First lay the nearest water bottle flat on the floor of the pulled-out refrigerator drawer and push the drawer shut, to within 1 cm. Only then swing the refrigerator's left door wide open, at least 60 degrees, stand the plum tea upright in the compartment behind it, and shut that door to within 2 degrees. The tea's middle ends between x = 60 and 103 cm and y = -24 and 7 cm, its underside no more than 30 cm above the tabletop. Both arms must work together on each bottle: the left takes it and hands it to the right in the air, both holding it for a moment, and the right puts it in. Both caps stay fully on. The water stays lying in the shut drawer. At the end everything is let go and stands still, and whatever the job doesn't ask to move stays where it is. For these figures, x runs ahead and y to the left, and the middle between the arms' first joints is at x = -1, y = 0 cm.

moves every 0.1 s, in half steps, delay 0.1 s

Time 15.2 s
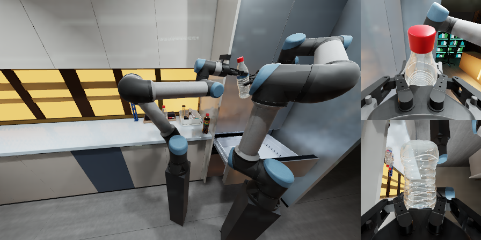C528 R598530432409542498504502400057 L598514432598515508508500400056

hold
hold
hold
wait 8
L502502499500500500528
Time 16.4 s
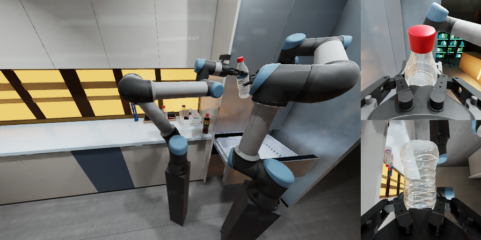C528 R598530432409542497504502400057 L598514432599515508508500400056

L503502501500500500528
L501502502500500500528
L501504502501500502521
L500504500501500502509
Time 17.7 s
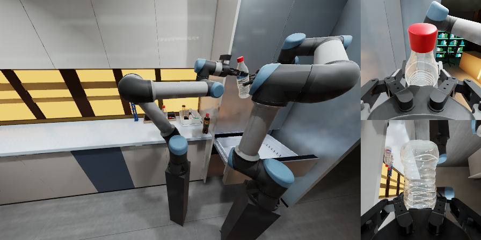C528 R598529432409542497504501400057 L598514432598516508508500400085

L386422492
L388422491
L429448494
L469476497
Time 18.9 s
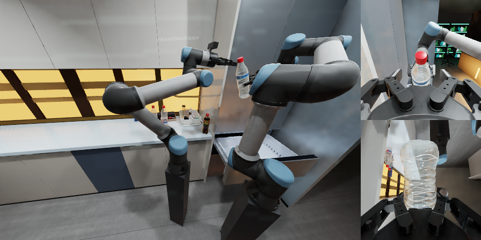C528 R599531433410544497504502400057 L578501430598516508508500400085

R548560533502496492490
R560578539502496492490
R570592544501496487490
R577606547501496487490
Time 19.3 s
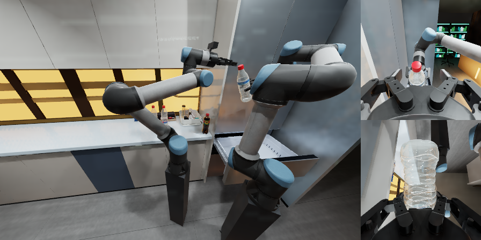C528 R608543439413550496507504400057 L578501430598516508508500400085

R584618550502494484490
R592632552503494483490
R598644553502494482490
R601654550501496480490
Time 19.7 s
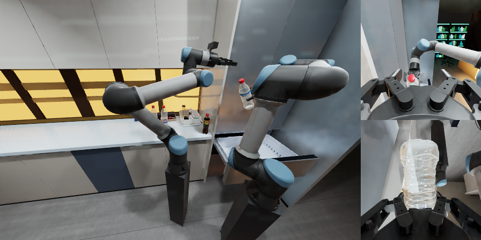C528 R625565449420559495511506401057 L578501430598516508508500400085

R603662549502496477490
R605670545502496477490
R607676542502496474490
R607682537501496476490
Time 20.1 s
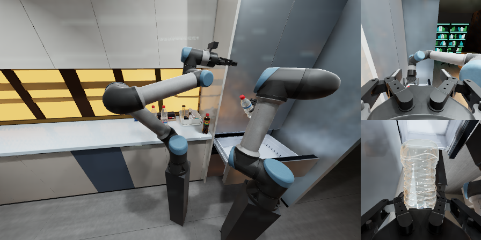C528 R643594458430571494514507401057 L578501430598516508508500400085

R605684531501496473490
R602686526502498474490
R599684518501498473490
R594682512501500473490
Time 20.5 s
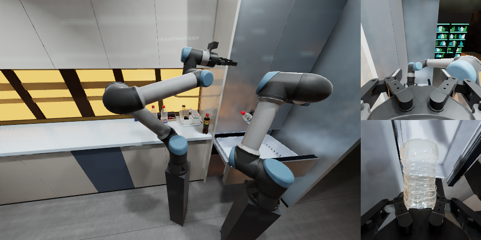C528 R662626464444582495517506402057 L578501430598516508508500400085

R588678506500500471490
R584674499501502473490
R578668494499502474490
R572660488499502474490
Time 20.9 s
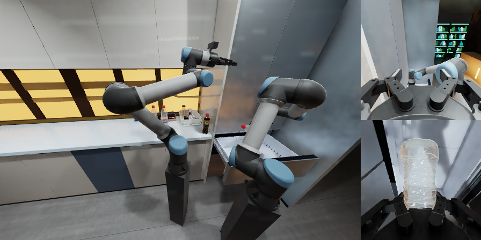C528 R679657465460591497518505402057 L578501430598516508508500400085

R563650482499502474490
R558640478499504474490
R552630473501504476490
R546618472501504476490
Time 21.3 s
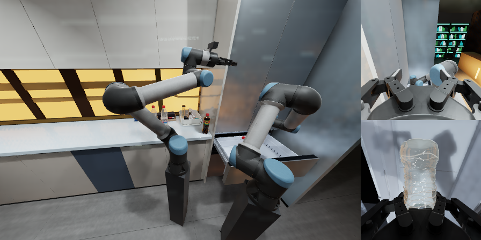C528 R689679463474597498517503401057 L578501430598516508508500400085

R538608470500504478490
R532596469498504479490
R527586468499504481490
R522574468499504484490
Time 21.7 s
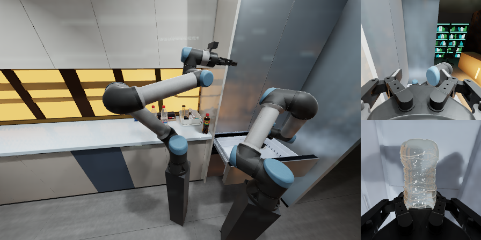C528 R696696459488599500515501401057 L578501430598516508508500400085

R517564472500504486490
R514554474499504488490
R509542477499504491490
R505532482498504494490
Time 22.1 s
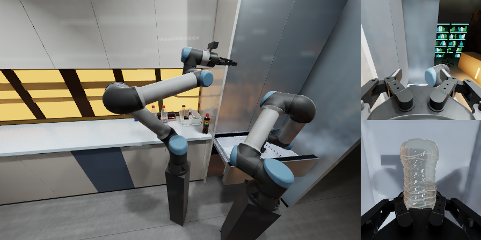C528 R700706455498600501513501401057 L578501430598516508508500400085

R500522486
R498516489
R497510492
R498508494
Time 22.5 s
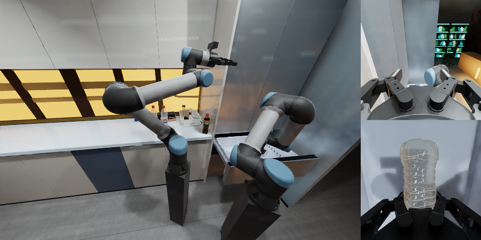C528 R701709454500600501511501401057 L578501430598516508508500400085

R498508494
R498508494
R498508494
R498508494
R498508494
R498504497
hold
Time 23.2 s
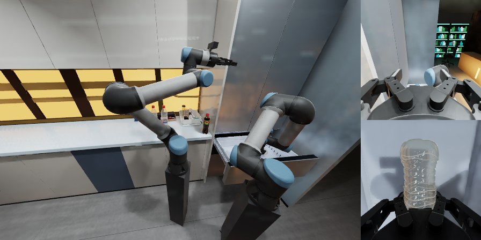C528 R701709453500600500511500401057 L578501430598516508508500400085

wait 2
R499504498
R499508498
R499510498
R500510500
R500508500
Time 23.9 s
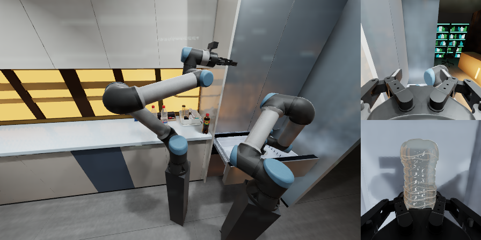C528 R701711453500600500511500401057 L578501430598516508508500400085

R501506502
R501506502
R501506502
R500506500
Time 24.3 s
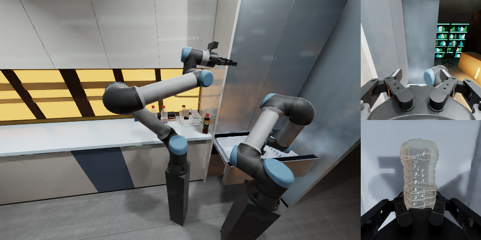C528 R700712453500600500511500401057 L578501430598516508508500400085

R501506502
R501506502
R501506502
R500506500
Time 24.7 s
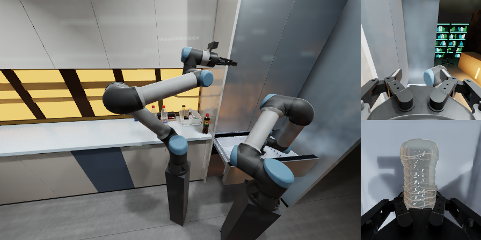C528 R701713453500600500511500401057 L578501430598516508508500400085

R500506500
R500508500
R500508500
R500506500
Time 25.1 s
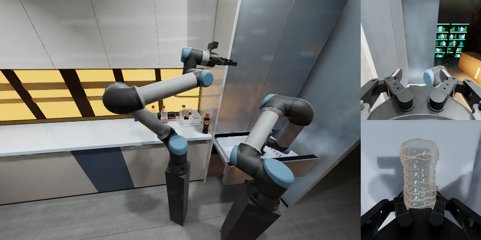C528 R701714453500600500511500401057 L578501430598516508508500400085

R500504500
hold
hold
R497504499
R497504499
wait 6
R499500498500500500528
R499500498500500500529
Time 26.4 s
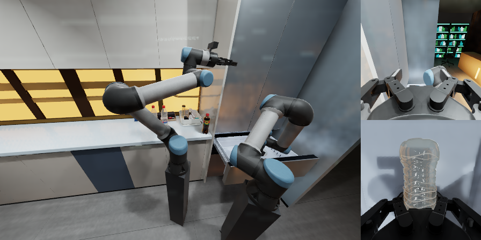C528 R701714453500600500511500401056 L578501430598516508508500400085

R499500498500500500529
R500500500500500500522
R500500500500500500510
hold
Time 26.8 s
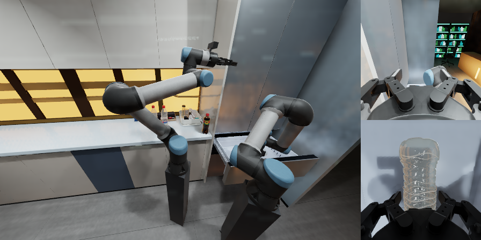C528 R701714453500600500511500401085 L578501430598516508508500400085

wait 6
R502452492
R502406484
R504368478
R504368478
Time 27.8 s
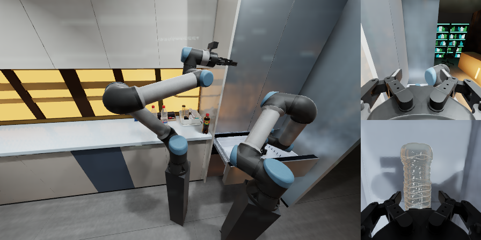C528 R700702450499600500511500401085 L578501430598516508508500400085

R508368476
R508370476502498496500
R515378468506498491500
R519386461510498486500
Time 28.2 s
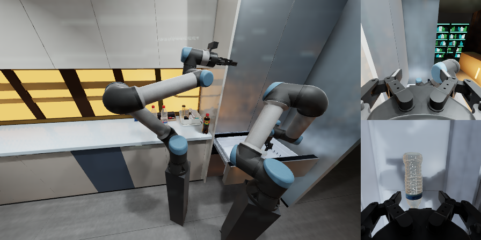C528 R701679446501600501512501401085 L578501430598516508508500400085

R531402446517496479500
R535412438521494474500
R542422429525494469500
R543424428527494468500
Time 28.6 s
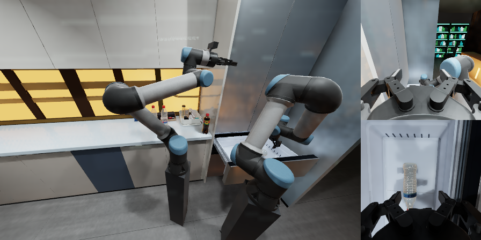C528 R706665436513599511515509402085 L578501430598516508508500400085

R547426426529494464500
R547426426529492464500
R545428424529494464500
R545426424527492465500
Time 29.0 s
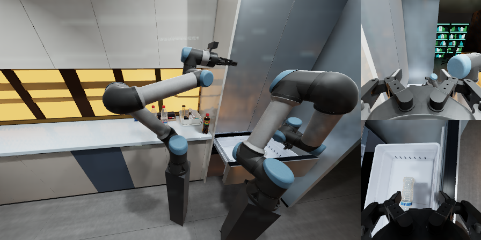C528 R715651421535589531524523406085 L578501430598516508508500400085

R544426425527494465500
R544426425527492465500
R544428425527494465500
R543426423527492465500
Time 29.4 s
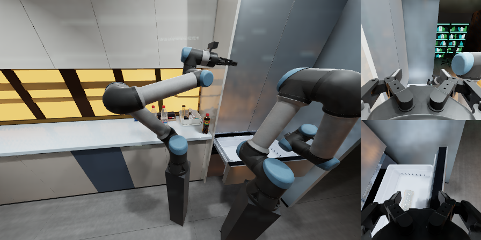C528 R723639407551573547534533412085 L578501430598516508508500400085

R543426423527494465500
R543426423527492465500
R543428423527494465500
R541428425527492465500
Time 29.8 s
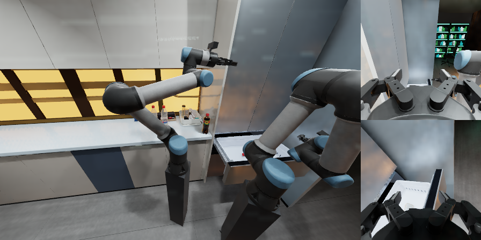C528 R731626394562551560546539420085 L578501430598516508508500400085

R540430423527494465500
R540430423527494465500
R542430422527494465500
R542430422527492465500
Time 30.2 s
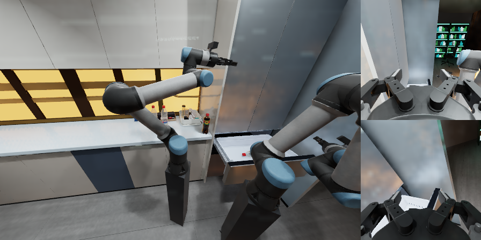C528 R738613380568525569557541429085 L578501430598516508508500400085

R527456451517494479500
R510482479506498491500
hold
hold
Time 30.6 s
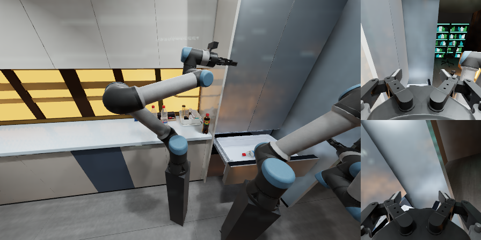C528 R741608374568514572563541433085 L578501430598516508508500400085

hold
hold
R501498502502498499500
R506500508503492498500
R512506518505484497500
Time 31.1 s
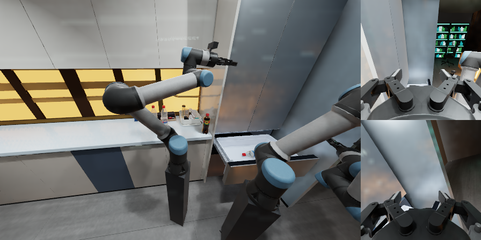C528 R742607374567512573564541435085 L578501430598516508508500400085

R517512529506474494500
R518520538510464493500
R516528545512456492500
R508538548513450491500
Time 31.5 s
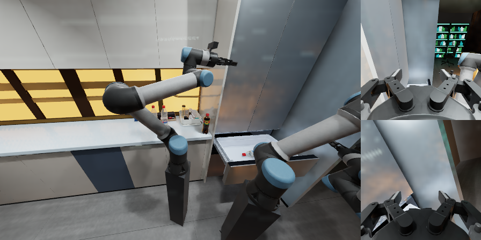C528 R744609379554507584575540448085 L578501430598516508508500400085

R500550550515446490500
R489564548515440490500
R477580544515436490500
R464594536515432490500
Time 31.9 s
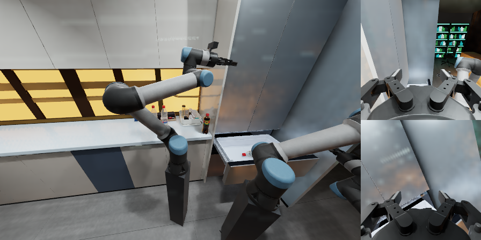C528 R744619388522496598591538481085 L578501430598516508508500400085

R451606528515430490500
R439618517515428490500
R428630507513428491500
R420638496513430494500
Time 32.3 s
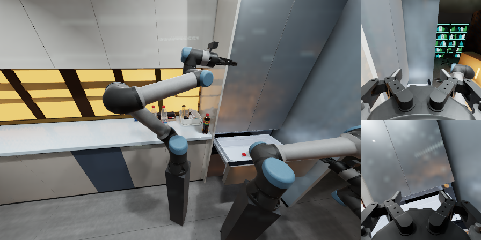C528 R733641392471486595590530532085 L578501430598516508508500400085

R418640485512432492500
R417640476510434493500
R420636470510438493500
R423630465507444496500
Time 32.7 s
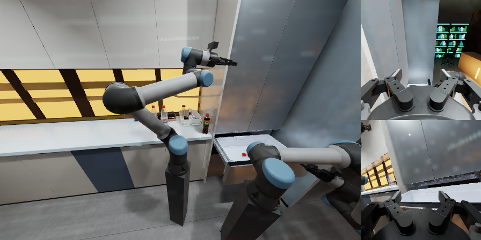C528 R719666389434483574570523568085 L578501430598516508508500400085

R430618463507450496500
R441604465505456497500
R451586470505464497500
R463564477503474498500
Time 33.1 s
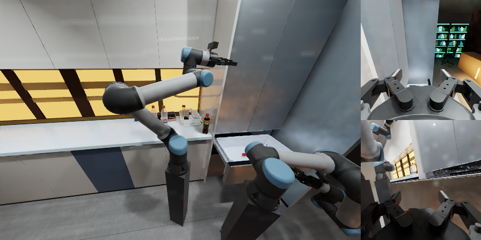C528 R707685382416483551548518586085 L578501430598516508508500400085

R476538485502484499500
R488518493501494502500
R497508499
R498504501
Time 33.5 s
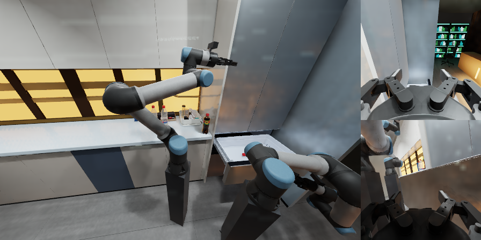C528 R705689380413483545543517589085 L578501430598516508508500400085

hold
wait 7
R499500513 L499512506498500501500
R497500524 L498522511498498504500
R496500534 L496530515497498507500
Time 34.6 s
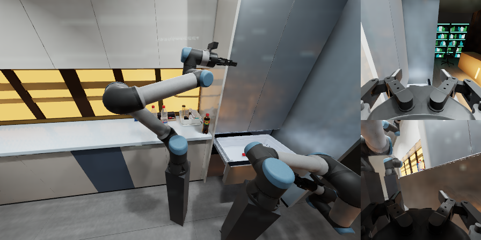C528 R704690381413482545543517589085 L578502431598516508508500400085

R496500534 L494530513498498508500
R496500534 L494530513499498506500
R495500532 L494532513499498506500
R496500534 L494530513499498506500
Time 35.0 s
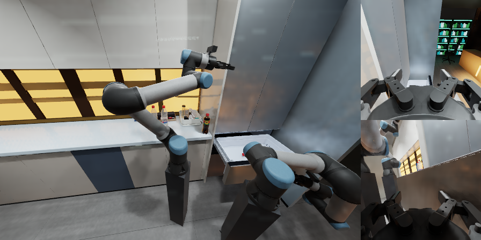C528 R704690387413482545543517589085 L577507433597520510510499400085

R498500530 L496526512499498506500
R498500530 L496528512499498506500
R497500531 L496530512497498507500
R496500534 L494532513498498508500
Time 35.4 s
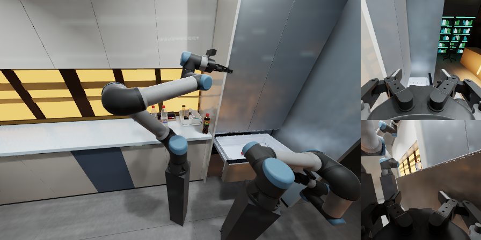C528 R703690392413482545543517589085 L576512435597523511511499401085

R496500534 L497532514498498508500
R496500534 L496532515499498506500
R497500536 L496532515499498506500
R497500536 L494532513499498506500
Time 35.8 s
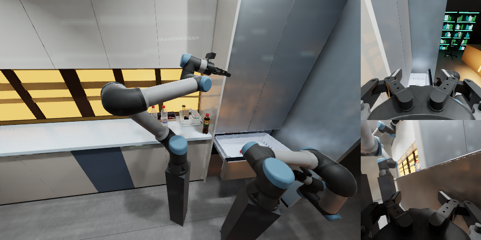C528 R702690398413482545543517589085 L575517438595528512513498401085

R497500531 L498528511499498506500
R496500529 L498528511497498507500
R497500531 L496528512497498507500
R496500534 L494532513498498508500
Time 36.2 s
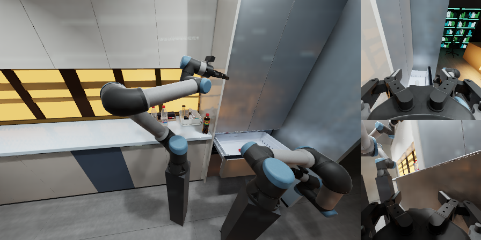C528 R702690404413482545543517589085 L574523441594532513514498401085

R497500536 L494532513499498506500
R496500534 L494532513499498506500
R497500536 L496532515499498506500
R494500535 L496532515498498508500
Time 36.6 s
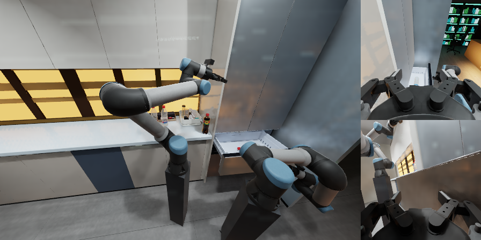C528 R701690410413482545543517589085 L573528443592535514516498401085

R497500531 L496528512497498507500
R497500531 L495528511499498506500
R497500531 L496530512499498506500
R496500534 L496532515500498507500
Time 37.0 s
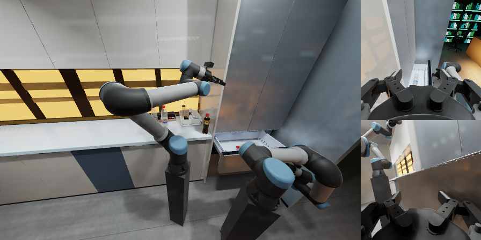C528 R700690416413482545543517589085 L573533445591539515517498402085

R496500534 L496532515497498507500
R497500536 L494532513497498507500
R497500536 L494532513497498507500
R496500534 L494532513500498507500
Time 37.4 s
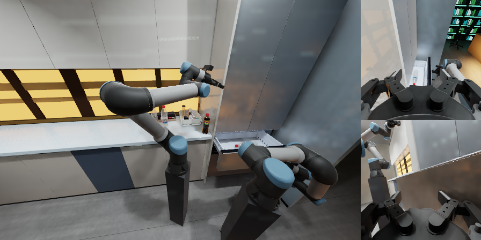C528 R700690421413482545543517589085 L572538447589542516519497402085

R496500529 L496528512499498506500
R497500531 L496528512499498506500
R497500531 L494530513497498507500
R497500536 L494532513497498507500
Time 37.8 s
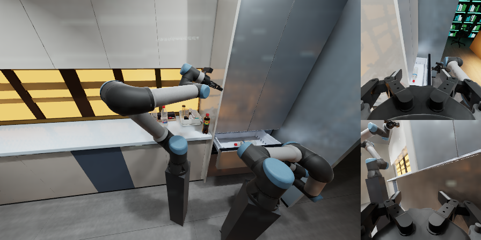C528 R699690427413482545543517589085 L571543450587546517520497402085

R494500535 L494532513497498507500
R496500537 L494532513499498506500
R496500534 L494532513500498507500
R496500534 L496532515500498507500
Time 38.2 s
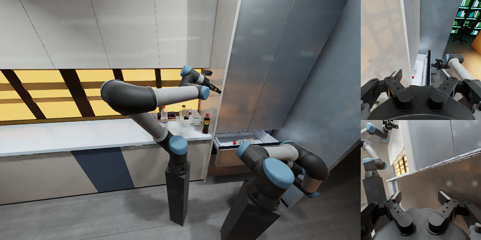C528 R698690433413482545543517589085 L570548452585549517521497402085

R496500529 L496528512499498506500
R497500531 L494528513497498507500
R497500531 L494530513497496507500
R497500536 L494532513497496507500
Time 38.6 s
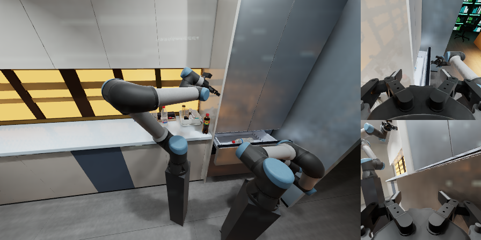C528 R698690439413482545543517589085 L569554455583554518523497403085

R494500535 L494530513499498506500
R496500537 L494530513499498506500
R496500534 L496530515500498507500
R496500534 L494532513499498506500
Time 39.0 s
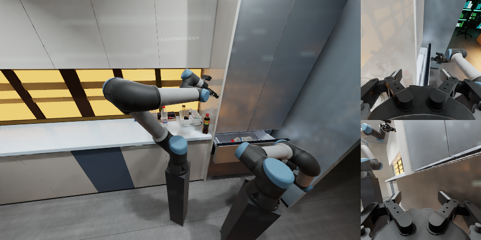C528 R697690445413482545543517589085 L568559457580557519525497403085

R496500529 L496526512499498506500
R497500531 L496528512499498506500
R497500531 L496528512499498506500
R496500534 L494532513497498507500
